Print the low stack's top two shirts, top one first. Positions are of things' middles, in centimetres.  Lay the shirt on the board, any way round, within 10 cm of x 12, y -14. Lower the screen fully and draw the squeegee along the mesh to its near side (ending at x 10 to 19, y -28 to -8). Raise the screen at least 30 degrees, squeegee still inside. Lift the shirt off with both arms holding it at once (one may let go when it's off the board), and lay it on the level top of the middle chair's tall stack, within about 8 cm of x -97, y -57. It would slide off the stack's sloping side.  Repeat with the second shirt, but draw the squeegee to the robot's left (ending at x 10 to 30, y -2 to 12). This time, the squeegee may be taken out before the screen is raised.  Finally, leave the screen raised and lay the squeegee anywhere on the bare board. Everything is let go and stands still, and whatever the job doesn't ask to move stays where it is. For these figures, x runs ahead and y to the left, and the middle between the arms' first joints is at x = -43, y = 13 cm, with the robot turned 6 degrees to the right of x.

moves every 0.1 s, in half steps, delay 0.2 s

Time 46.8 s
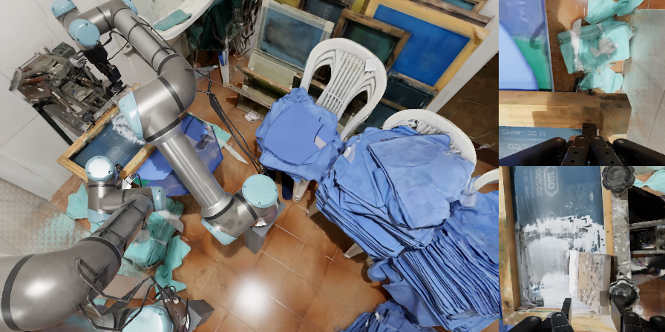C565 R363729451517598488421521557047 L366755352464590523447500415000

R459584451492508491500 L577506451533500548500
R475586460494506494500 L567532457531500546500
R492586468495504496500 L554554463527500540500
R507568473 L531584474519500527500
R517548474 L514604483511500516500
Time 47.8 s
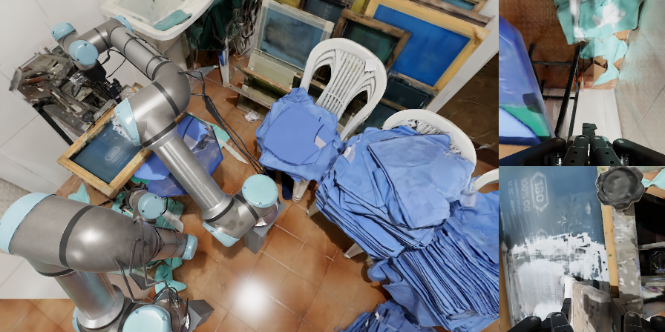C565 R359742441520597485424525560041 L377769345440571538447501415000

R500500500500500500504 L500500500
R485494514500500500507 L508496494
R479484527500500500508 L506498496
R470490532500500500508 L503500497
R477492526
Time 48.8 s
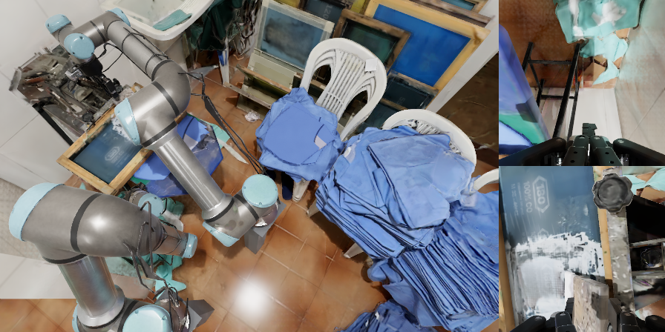C565 R357737444520597486424524560041 L376771346440570538447500415000

R500506500
R500506500
hold
hold
hold
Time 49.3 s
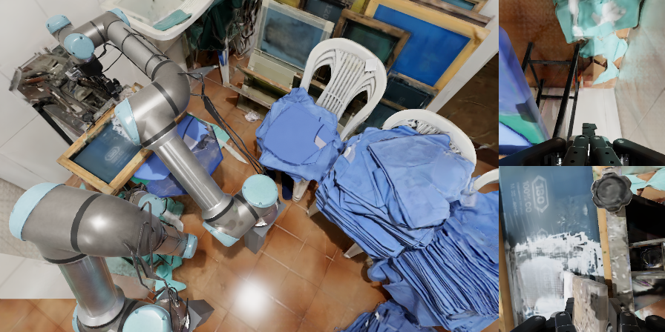C565 R357738444520597485424525560041 L376771346440570538447500415000

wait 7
R500500500500500500508 L497502501
R500502500500500500508 L497502501
R498502499498500499508 L496504501
R497504501498500499508 L495506503
R496506501 L495508503
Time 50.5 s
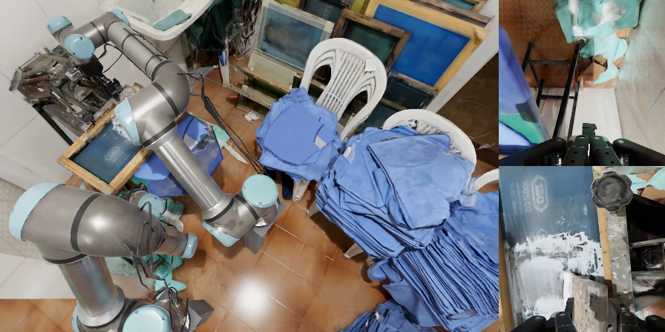C565 R357739444520597485424525560044 L376771346440570538447500415000

R496508501 L495508503
R496510501498498499500 L495508503
R496510499 L496508501
R496510499 L496508501
R496510499 L496508501498500499500
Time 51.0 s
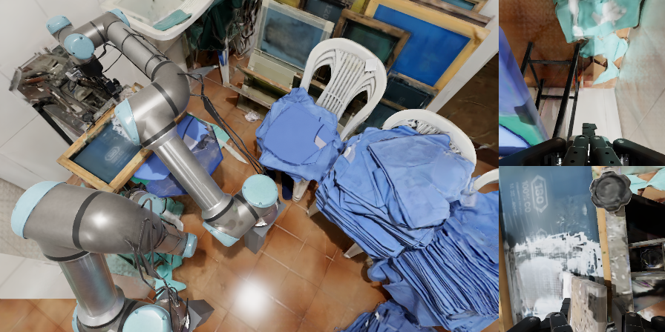C565 R357739444520597485424526560049 L375771346440570538447500415000

R494510498499498497500 L496508501
R496508499 L496506501
R496508499 L495506503
R498510499 L493506502
R498510499 L493506502
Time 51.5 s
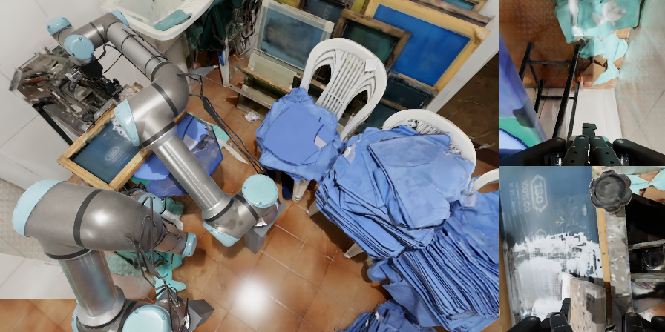C565 R357740444521596484423526559049 L375772347440570538447500415000

R499510497 L493504502
R499510497 L492504504
R499512497 L492504504
R501512498 L492504504
R501512498 L492504504
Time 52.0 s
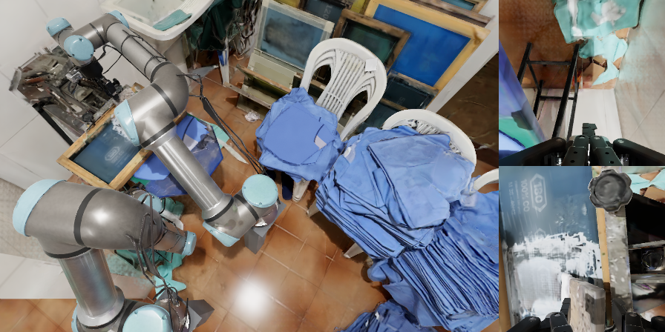C565 R356741444521596484423527559049 L374773347440571538447500415000

R501512498 L492504504
R501510498 L492504504
R501510498 L493504502
R501508498 L493504502
R501508498 L493502502
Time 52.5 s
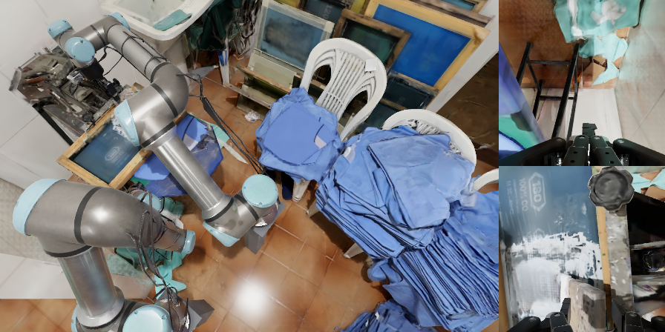C565 R357743444522596484423527558049 L373773348440571538447500415000

R501506498 L492502504
R501506498 L494502504
R501506498 L494502504
R501506498 L494502504
R501506498 L492502504
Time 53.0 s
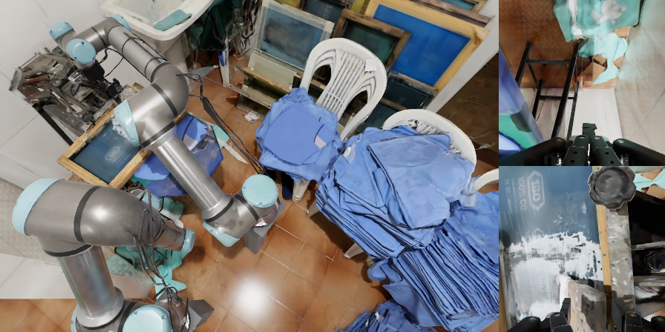C565 R357744443522596484423527558049 L372773348440571538447500415000

R501504498 L492502504
R503504499 L492502504
R503504499 L492502504
R503504499 L492502504
R501504498 L495502503
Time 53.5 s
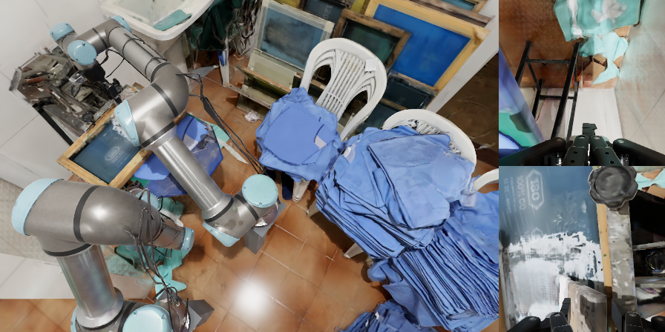C565 R357745443522596484423527558049 L371773349440571538447500415000

R503502497 L495502503
R503500497
R506498496
R506498496
R506496496
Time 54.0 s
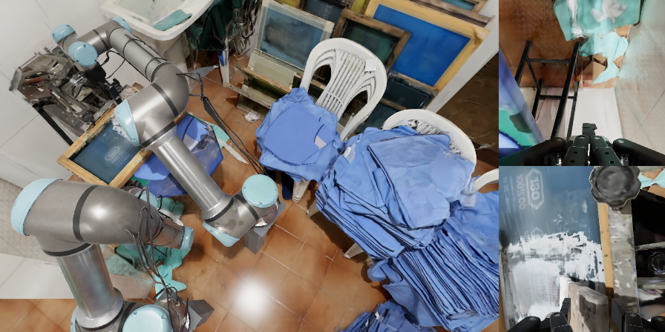C565 R358746443522596484423527558049 L370773349440571538447500415000

R506496496
R506496496
R506496496
R508496496
R508496496498500499495
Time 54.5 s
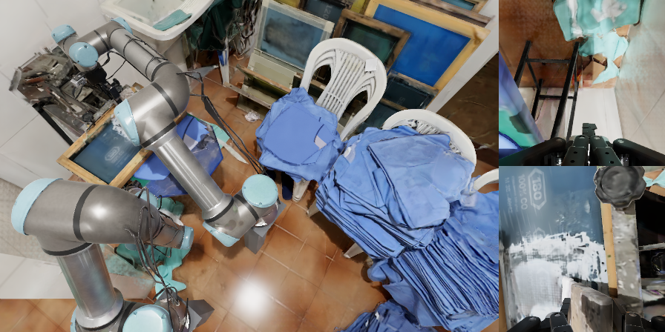C565 R358746442522596484423527558049 L370774349440571538447500415000

R508494496498500499495
R507494498498500499495
R508494496
R506494496
R506492496
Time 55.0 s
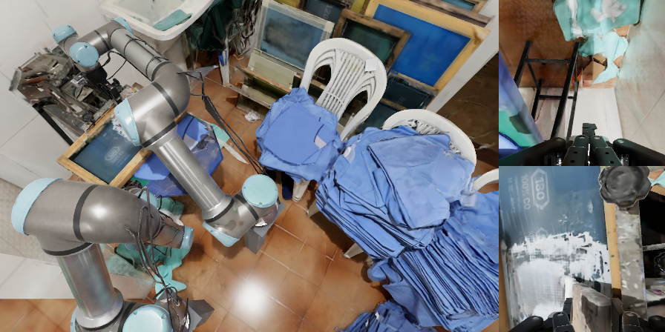C565 R359746441522596484423527558044 L370774349440571538447500415000

R506492496
R505492497
R505492497
R505492497
R505492497
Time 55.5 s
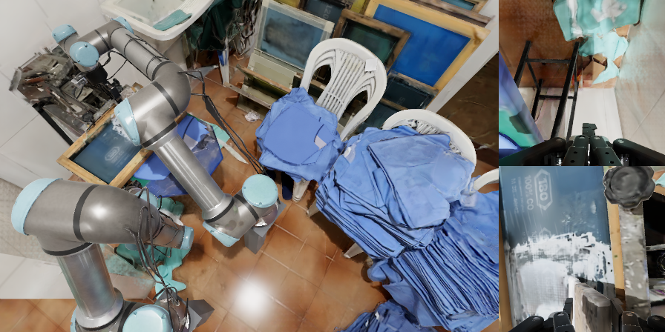C565 R360745441522596483423528558044 L370774349440571538447500415000

R506494496500500500494
R506494496500500500494
R508494496500500500494
R508494496
R507494498
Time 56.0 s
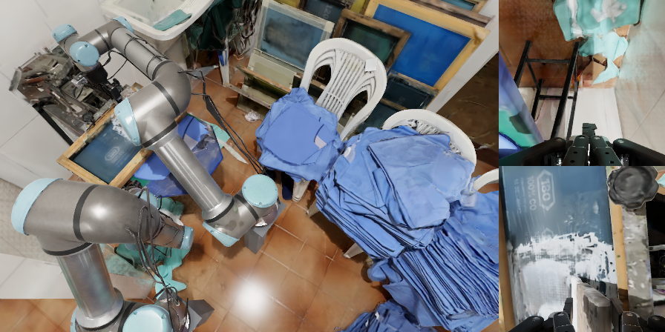C565 R361744440522596483423528558039 L370774349440571538447500415000

R507494498
R507494498
R507494498
R508494496
R506494496
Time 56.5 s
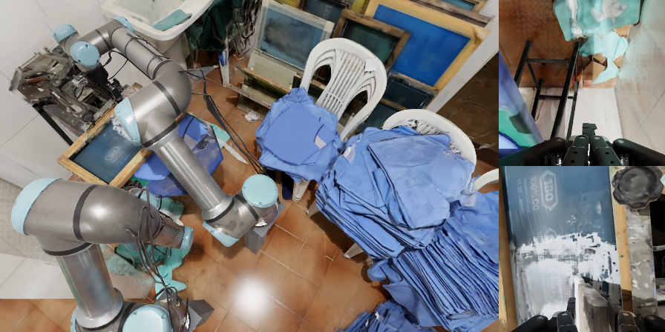C565 R362744439522596483423528558038 L370774349440571538447500415000

R506494496
R505494497
R505494497500500500495
R507496498500500500495
R508496496502500501495
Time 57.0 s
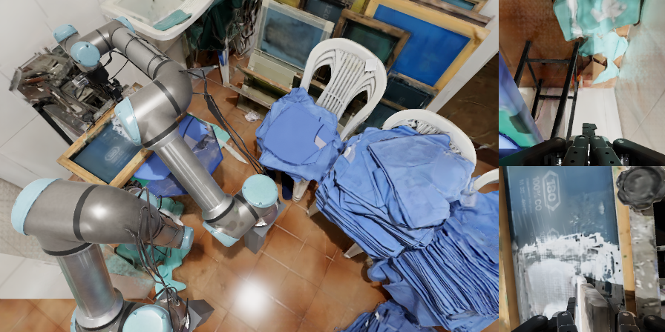C565 R363743439522596483423528558038 L370774349440571538447500415000

R508496496
R508496496
R508496496
R508496496
R508496496
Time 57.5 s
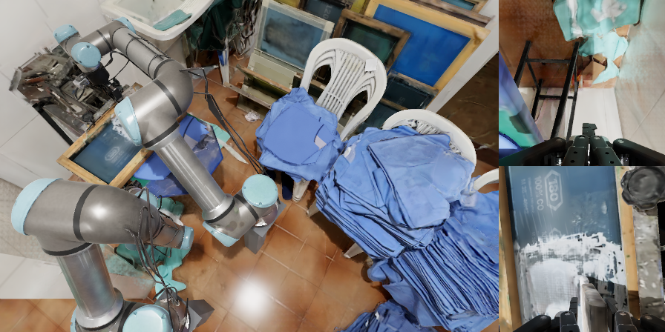C565 R364743438522596484423528558033 L370774349440571538447500415000

R508496496
R508496496
R507496498
R505496497
R505498497500500500495
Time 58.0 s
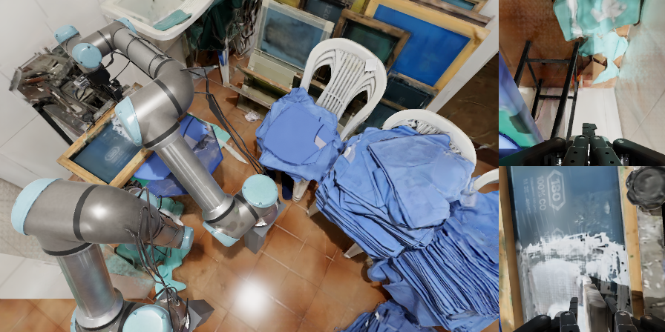C565 R365743437522596484423528558033 L370774349440571538447500415000

R505498497500500500495
R507498498500500500495
R507498498
R508498496
R508498496
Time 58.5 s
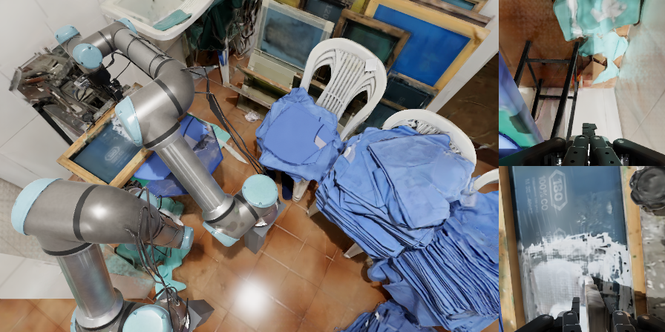C565 R365743437522596484423528558028 L370774349440571538447500415000

R508498496
R508498496
R508498496
R508498496
R507498498
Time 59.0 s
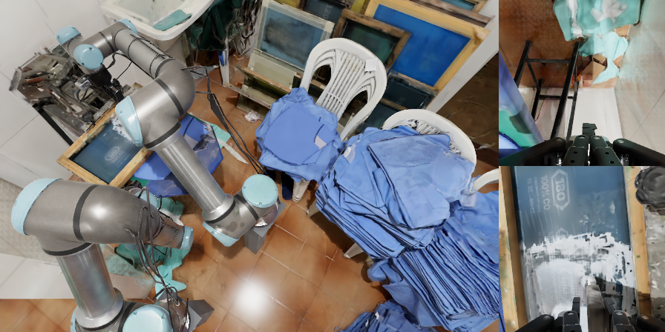C565 R366743436522596484423528558028 L370774349440571538447500415000

R504498499499500502472
R504498501499500502472
R502498501499500502472
hold
R503498499500500500478
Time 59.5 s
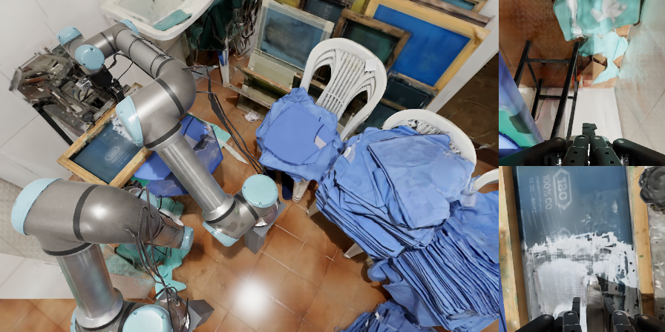C565 R367743436522596484423527558025 L370774349440571538447500415000

R501498498500500500478
R500498500500500500479
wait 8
R509498492504498506490
R517496487510496514490
R526494479515492520490
R525496481513494517490
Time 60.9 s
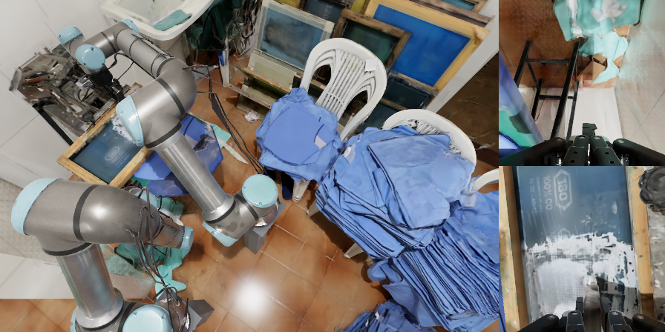C565 R367742435520597485423525558021 L370774349440571538447500415000

R528500478515494518490
R533504477513498517490
R535506476515498520490
R537506478516500522481
R527504481513500519481
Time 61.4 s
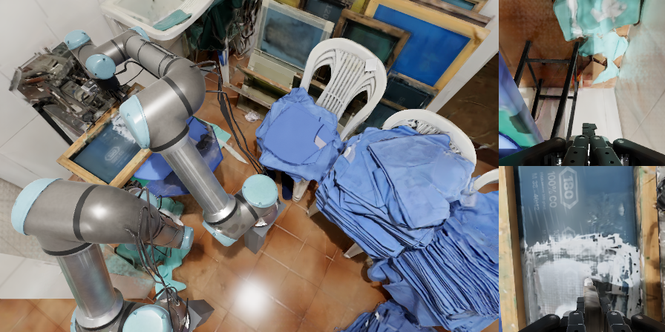C565 R371742432512599492419515557019 L370774349440571538447500415000

R529508482511500516481
R530510480511500516490
R532512479511500516490
R535514478513500517490
R537514476513500517490
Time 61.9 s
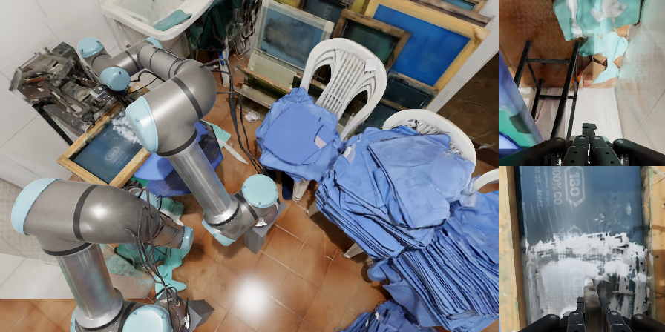C565 R377743429501600499418502558019 L370774349440571538447500415000

R532514479512500514490
R535514478508500513490
R536514474507500511490
R538512473507500511490
R541512471506500508490
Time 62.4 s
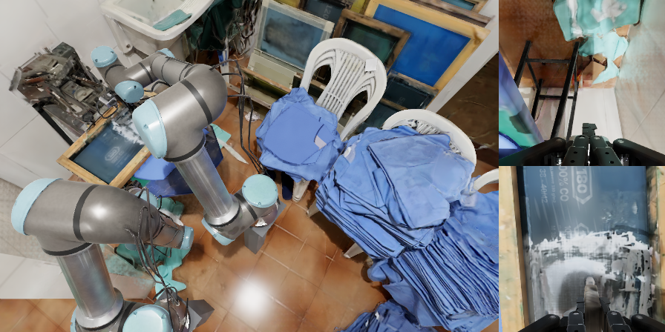C565 R381744426493600505419491557020 L370774349440571538447500415000

R540510473506500508490
R538508474504500508490
R535508476504500508490
R530506480503500505490
R527506481
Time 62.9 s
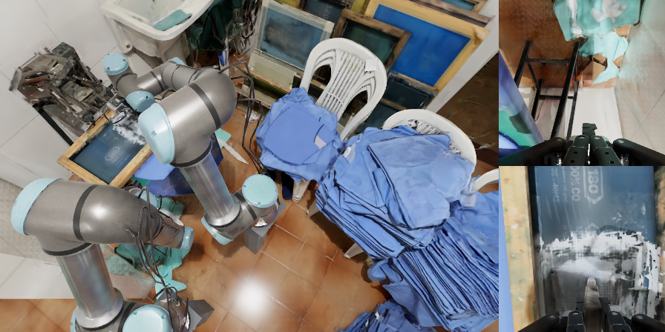C565 R387744422487599509419484557020 L370774349440571538447500415000

R525506483
R522506484
R521506486
R519506487
R519506487
